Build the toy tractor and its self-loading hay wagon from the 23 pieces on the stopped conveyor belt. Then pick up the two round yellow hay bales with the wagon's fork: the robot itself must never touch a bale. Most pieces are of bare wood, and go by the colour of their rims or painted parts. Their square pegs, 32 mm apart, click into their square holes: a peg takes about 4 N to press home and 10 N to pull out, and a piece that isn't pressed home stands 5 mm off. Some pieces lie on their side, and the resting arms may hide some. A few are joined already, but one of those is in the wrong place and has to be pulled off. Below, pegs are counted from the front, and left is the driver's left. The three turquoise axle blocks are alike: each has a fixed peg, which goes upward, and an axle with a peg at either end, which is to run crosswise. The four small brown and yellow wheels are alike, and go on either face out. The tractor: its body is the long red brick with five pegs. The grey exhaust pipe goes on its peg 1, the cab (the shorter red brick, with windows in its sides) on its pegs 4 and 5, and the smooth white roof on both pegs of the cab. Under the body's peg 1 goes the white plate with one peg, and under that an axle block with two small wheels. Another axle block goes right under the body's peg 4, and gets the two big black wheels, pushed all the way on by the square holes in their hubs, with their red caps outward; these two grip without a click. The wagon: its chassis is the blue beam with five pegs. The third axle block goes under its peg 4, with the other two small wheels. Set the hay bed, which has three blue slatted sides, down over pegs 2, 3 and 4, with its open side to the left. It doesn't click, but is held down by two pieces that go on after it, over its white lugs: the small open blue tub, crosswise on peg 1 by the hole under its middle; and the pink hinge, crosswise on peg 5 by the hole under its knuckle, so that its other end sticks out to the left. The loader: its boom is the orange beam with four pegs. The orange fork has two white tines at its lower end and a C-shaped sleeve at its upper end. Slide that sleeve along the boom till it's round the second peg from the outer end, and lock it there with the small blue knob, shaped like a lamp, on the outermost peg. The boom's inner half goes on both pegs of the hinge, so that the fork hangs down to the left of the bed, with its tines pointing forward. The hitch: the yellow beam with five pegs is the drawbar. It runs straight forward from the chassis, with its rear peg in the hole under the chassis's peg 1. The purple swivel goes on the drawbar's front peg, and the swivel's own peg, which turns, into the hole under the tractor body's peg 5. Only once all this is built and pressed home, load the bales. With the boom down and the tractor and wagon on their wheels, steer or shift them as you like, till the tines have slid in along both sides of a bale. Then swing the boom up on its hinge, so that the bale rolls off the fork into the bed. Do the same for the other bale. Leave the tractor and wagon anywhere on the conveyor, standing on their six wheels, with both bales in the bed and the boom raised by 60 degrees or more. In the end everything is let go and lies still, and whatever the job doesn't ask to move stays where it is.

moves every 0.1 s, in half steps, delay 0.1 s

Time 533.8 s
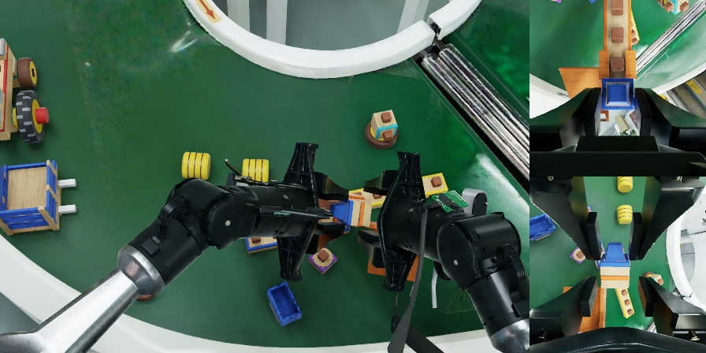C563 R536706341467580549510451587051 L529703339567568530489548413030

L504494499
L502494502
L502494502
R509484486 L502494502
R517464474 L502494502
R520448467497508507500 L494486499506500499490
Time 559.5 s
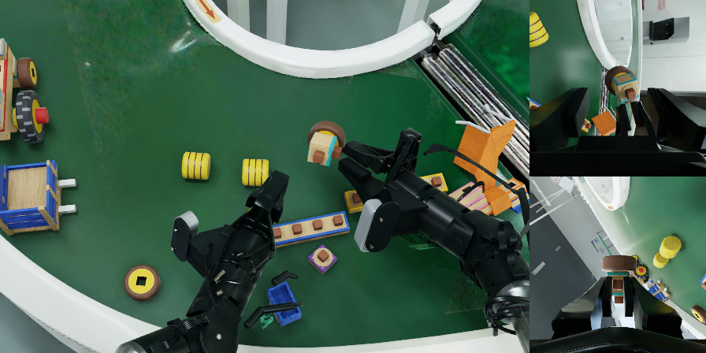C563 R529708362430525567485587452013 L508704348536527589484596477054

R481508455518476486490 L527502472473504469500
R486512464512482491490 L527502474478508474500
R494516481504490499490 L526502478484510483500
R501520494 L527504480490512492500
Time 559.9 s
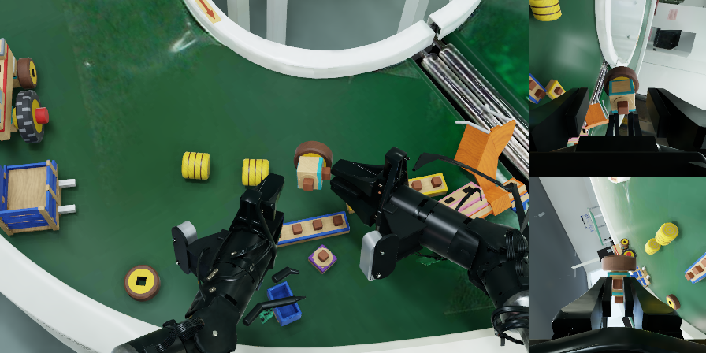C563 R525705354422524558503594465013 L508704346537532587502594465054

R503522504493504506490 L523504485495512497500
R506522507491506508490 L523502485496512499500
R504522507489506508490 L523504485496512499500
R504522507489506508490 L523502485498512500500
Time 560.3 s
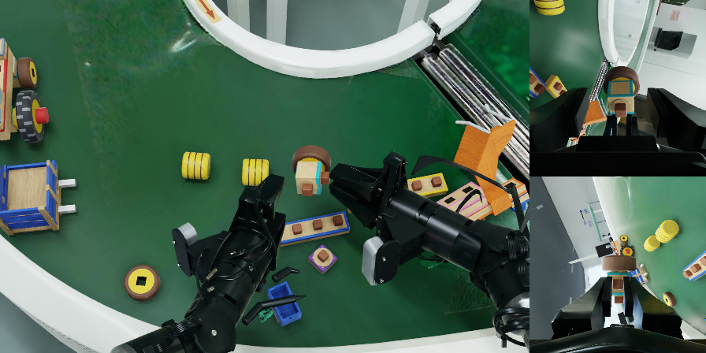C563 R525705353421523557504594467013 L509704346538532587505593463054

R504520507491504506490 L518502488498510500500
R504518507493504506490 L512500491500508500500
R501512506495502503490 L507500494
R500506502 L504500497
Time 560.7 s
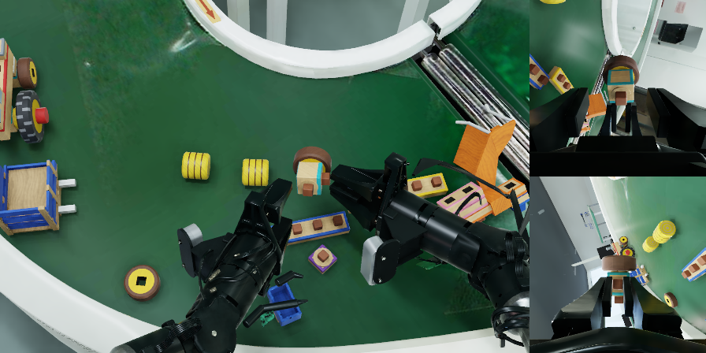C563 R525707354422523558501593464013 L511704344542533585503592462054

hold
hold
hold
L504504522502496498500
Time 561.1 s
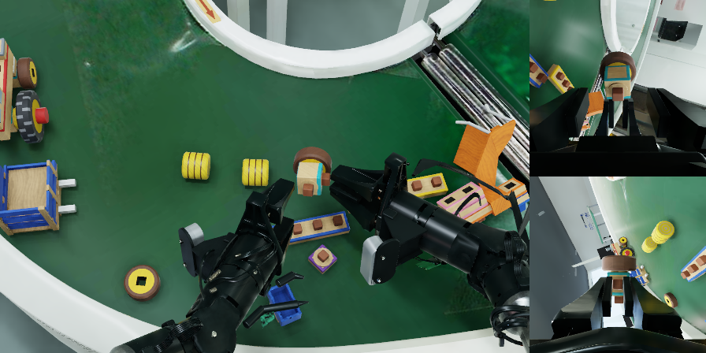C563 R525708354422523558501593463013 L512704344542533584503593462054

L511506543503492495500
L516510556504490497500
L515510562504490497500
L512508557504492497500
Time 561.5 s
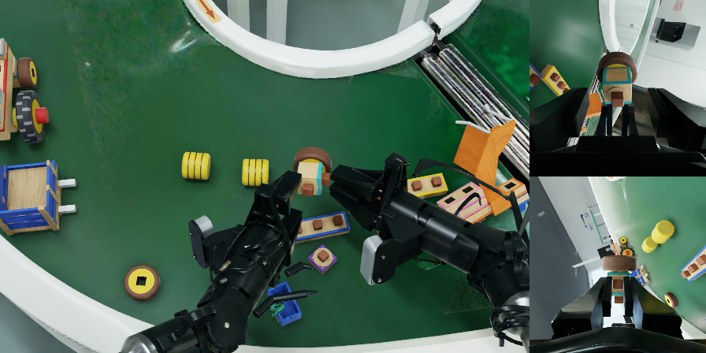C563 R525708354422523558500593463013 L515706349542532585505593463054

L509504551504494497500
L511508532502498500500
L514514518498500502500
L508508509
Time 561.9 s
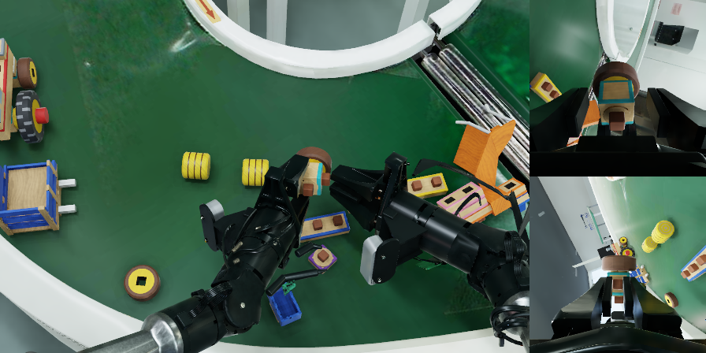C563 R525708354422523558500593463013 L517708355541532586505593463054

L502500508
L495494507
L495492507
L495492507502496498460
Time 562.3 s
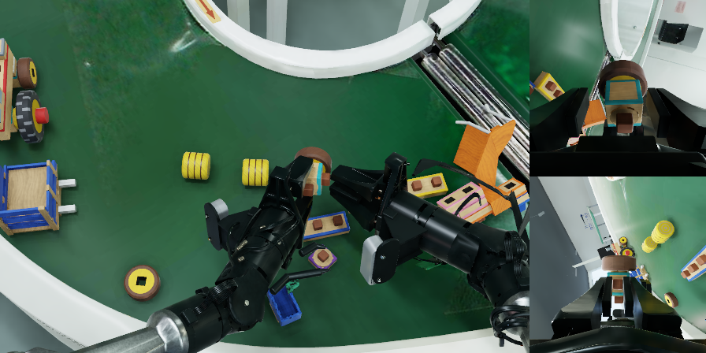C563 R525708354422523558500593463013 L518710355541533585504593462054

L495492507502496498460
L495494507502496498460
L495498503500498500469
L495498503500498500469
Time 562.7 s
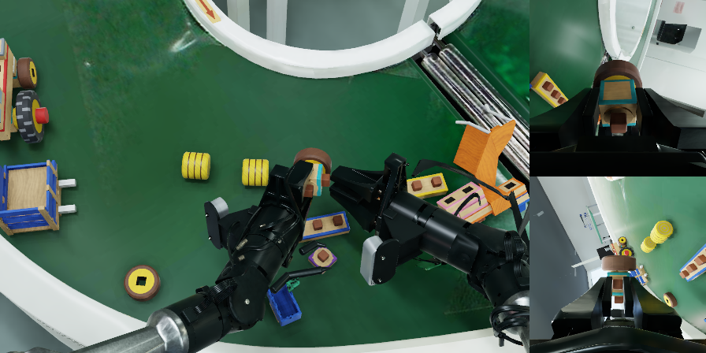C563 R525708354422524557501593463013 L518709356541532585505593463032

L496500503500498500469
L496500503
L496500503
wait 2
R500498502500500500522
R500498502500500500522
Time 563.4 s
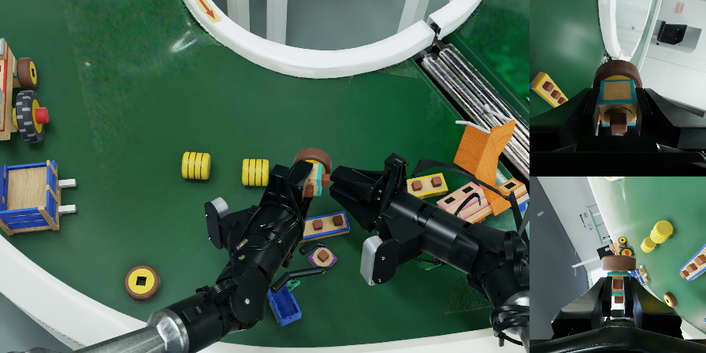C563 R525708354422524557501593462016 L518709356541532585505593463032

R500498502500500500515
hold
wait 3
R520500486
R539496472
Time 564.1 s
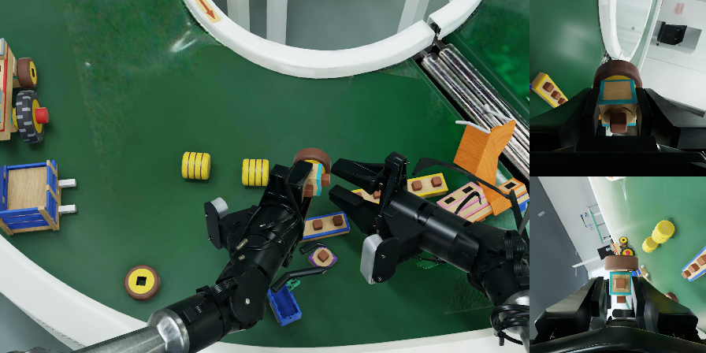C563 R525707354422523558500593463033 L518709356541532585505593463032

R548486484497508505500 L498500500
R545482501493516507500 L496500503
R537474533487528517500 L493502506498502500490
R539470559481540524500 L491504508496502501490
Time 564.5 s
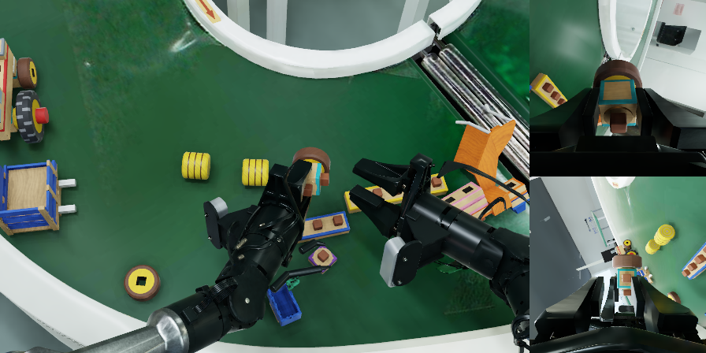C563 R532704353424522561496592462033 L518709356540532586505593463032

R546466576478550533500 L491506508494506501490
R547460578477552537500 L493506506492508502490
R548464572476550540500 L493504504492508502490
R548468566474548542500 L493500504492508500490
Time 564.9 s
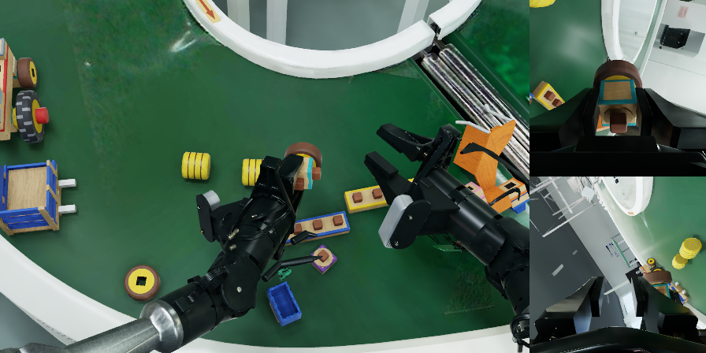C563 R540697364440517578469585457033 L515711359540535585505591460032

R549476557472546544506 L493498504492508500490
R549482551473544546506 L493498504492508500490
R545486542473542546506 L492496502492510500490
R544490536473540548500 L490494502491510498490
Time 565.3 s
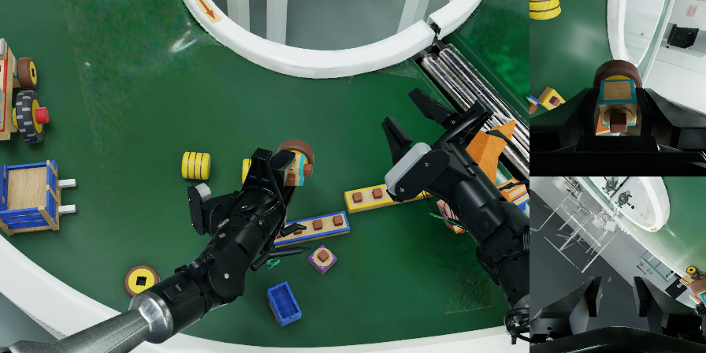C563 R548692374459516590437567459039 L512712361541539582503590456032

R538496527473538548505 L490492502491510496490
R535500521475536548500 L490492502491510496490
R530504516475534546505 L490492502491510496490
R527506513475532546500 L492490500491512496490
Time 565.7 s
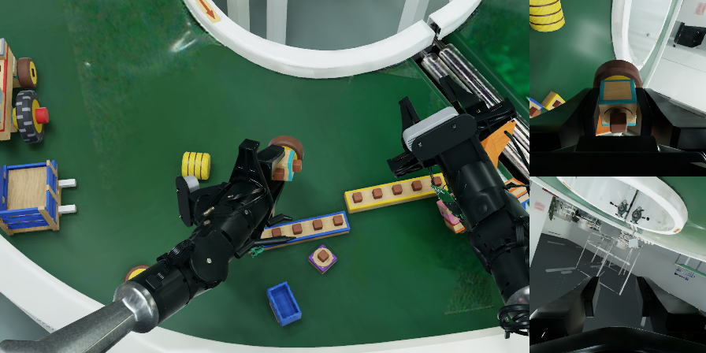C563 R556692379477522595412538470045 L509712362543543579503587452031

R520512506475530548506 L492488500491512496490
R515514503475528548500 L491488498491512496490
R508518498475526546505 L489488498491512496490
R504520497477526546500 L491486496491512494490
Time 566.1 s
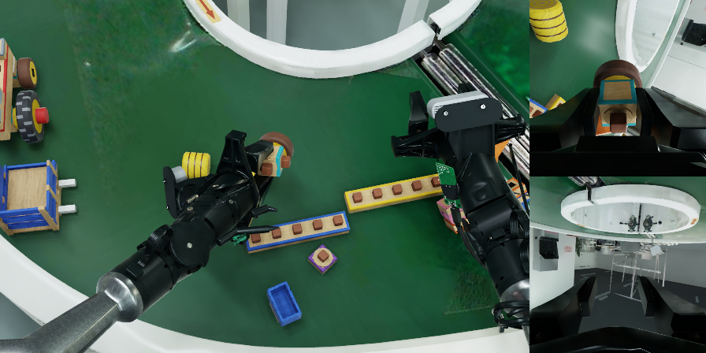C563 R562695380490533594401505488052 L505712364546546576502585448031

R496524493476524544505 L491486494491514494490
R492526491474524544500 L492484491493514493490
R485530489474522542506 L492484491492514491490
R481532488474522544500 L494482491492514489490
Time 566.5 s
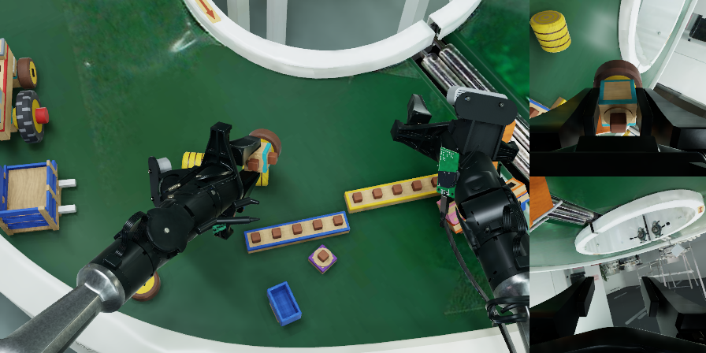C563 R562701378495547588404473509058 L500712365549548573499584445031

R476534484474520542505 L496480489491512488490
R472536481472520541500 L497478486489512488490
R465538479470520541500 L497478484489514488490
R461538477470520541500 L498478482489514488490
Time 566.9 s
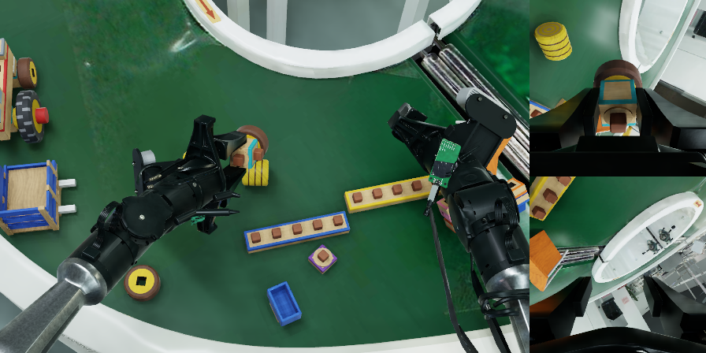C563 R558709374492561579420449532063 L496710366551550570498582443031

R456542474467520539500 L500480482491514486490
R451542471465518540500 L500480482491512486490
R446544468463518538500 L502478481493514485490
R442546467463518538500 L504476481490512484490
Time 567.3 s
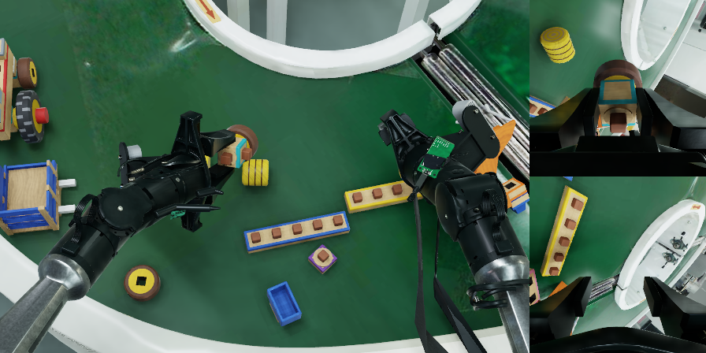C563 R550716369484573566444438555063 L492709365555551567496581441031

R437546464461516537500 L506476480490514484490
R435548460458516535500 L506474480492512483490
R431546455456516536500 L508476478493512485490
R429546453454514534500 L510476478493514485490
